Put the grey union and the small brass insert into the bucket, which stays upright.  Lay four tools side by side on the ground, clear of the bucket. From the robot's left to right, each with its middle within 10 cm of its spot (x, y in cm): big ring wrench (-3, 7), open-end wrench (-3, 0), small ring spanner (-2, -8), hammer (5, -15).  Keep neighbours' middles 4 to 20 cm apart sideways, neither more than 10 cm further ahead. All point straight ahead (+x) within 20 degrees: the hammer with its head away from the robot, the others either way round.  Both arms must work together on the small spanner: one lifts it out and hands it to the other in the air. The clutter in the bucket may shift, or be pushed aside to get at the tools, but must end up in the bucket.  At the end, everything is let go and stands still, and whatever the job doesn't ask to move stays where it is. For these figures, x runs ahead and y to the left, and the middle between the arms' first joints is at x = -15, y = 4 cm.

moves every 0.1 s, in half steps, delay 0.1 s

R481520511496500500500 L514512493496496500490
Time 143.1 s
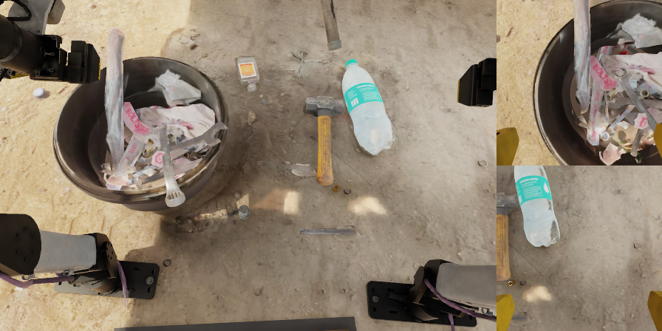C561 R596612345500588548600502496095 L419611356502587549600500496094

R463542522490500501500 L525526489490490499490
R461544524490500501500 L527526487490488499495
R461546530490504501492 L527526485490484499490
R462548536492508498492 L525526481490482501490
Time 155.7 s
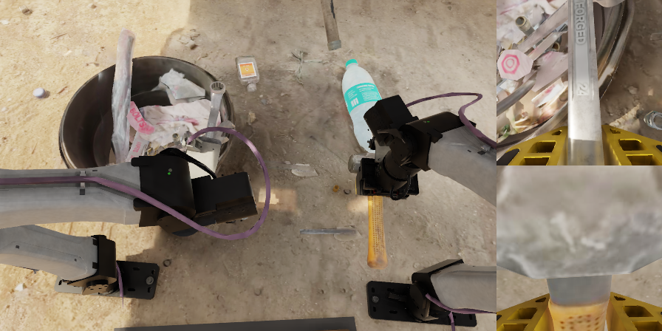C561 R563670328499599511600502493033 L474651324496578563598514489020

R500522500492498500490 L592584423449532479490
R500522500492498500490 L592584423449534479490
R500522500492498500490 L592584423449534479490
R500520498492498500490 L592584423449534479490
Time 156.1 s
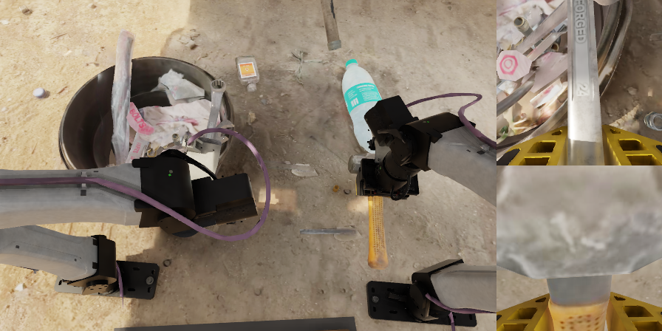C561 R563670328499599511600502494033 L474651324496578563599513489020

R500516498 L592584423449534479490
R500508496 L592584423449534479490
R500502496 L592584423449532479490
L592584423449534479490
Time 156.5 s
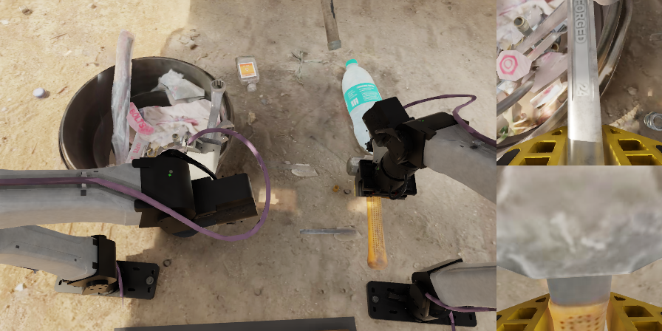C561 R563673328499600508600502495033 L474652324496578563599513489020

L592584423449534479490
L592584423449534479490
R500500500 L500500500500500500490
hold
L504506496
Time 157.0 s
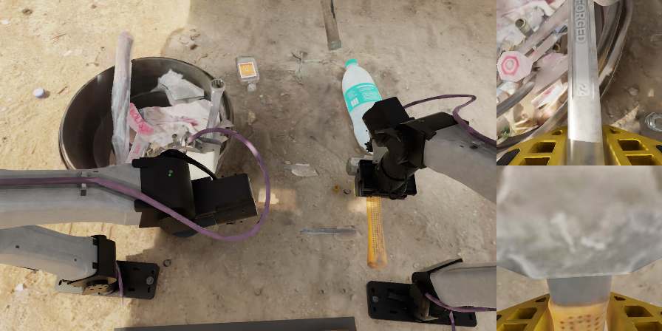C561 R563673328499600508600502495033 L474651324496577563599514490020

L506510494494504502490
L506510494494504502490
R504512502 L507494490494506498490
R510526503 L511476485492506494490
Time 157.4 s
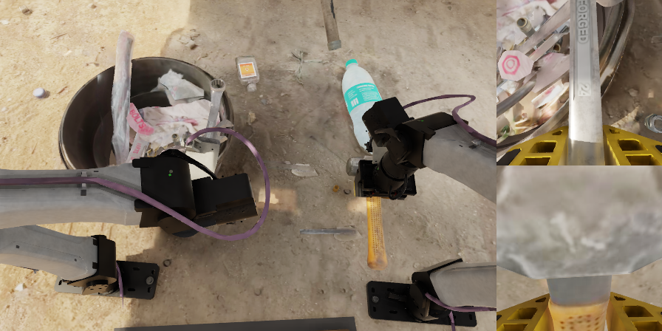C561 R563673328499600508600502495033 L474651324495577563599513491020

R512542503 L515454481490508491490
R510552503 L515436479489508487490
R504546506 L519430473489508489490
R499538510 L521434471490508493490
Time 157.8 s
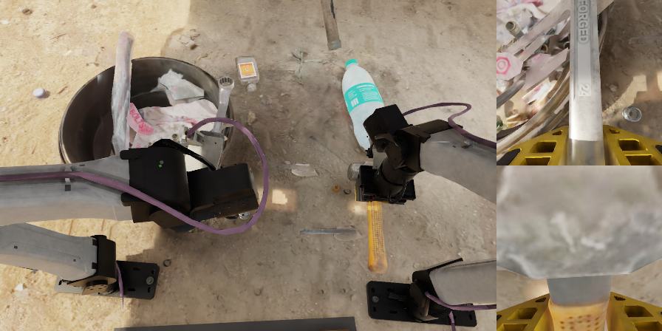C561 R565679328499600505600501494033 L478644322504580560599505487020

R497520512506498502490 L536456462488512499490
R497510512506498502490 L550476459486514505490
R499506510 L538498468489510511490
R499506510506498502537 L542514468489508511490
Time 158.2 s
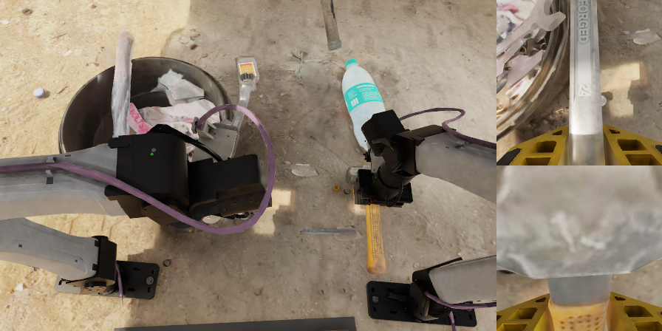C561 R565682328499600505600501494033 L487635317513583554598499479020

R499506510506498502537 L546522464486510509490
R498506508504498502531 L541520470488508507490
R502508494 L531542470488506505490
R503508486494500498500 L521562475488504505490
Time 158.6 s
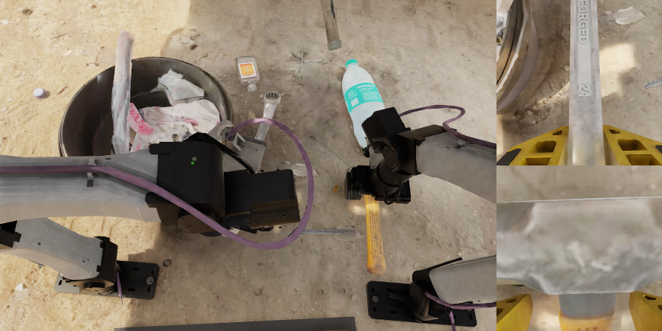C561 R564682331498599510600503495068 L494638311512587548596501473020

R505508482492500498500 L513558479490504503490
R505508482492500498500 L503576482490502507490
R505508484492500498500 L497584482490502505490
R503508486494500498500 L495572486492502504490
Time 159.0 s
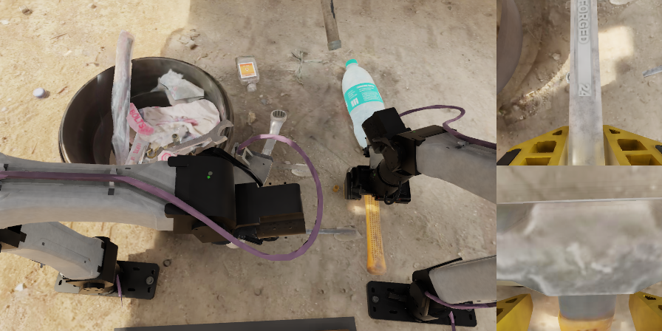C561 R564682331498599510600503495068 L496646308512589543596501471020

R501484490 L493576486492502502490
R502464492 L493578486492502500490
R500462496 L493564490
R500438508 L484562491494500502490
